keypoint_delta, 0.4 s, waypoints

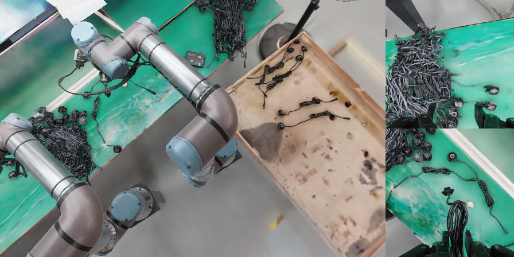R -334 1075 478, 0 100 0, 7 0 100, 24. L -721 1112 145, 0 100 -1, -85 0 -53, 56. Camera 1508, 0 97 23, 100 0 0

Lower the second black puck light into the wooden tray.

R669500529502500525497500477 L500500500504500502496500498
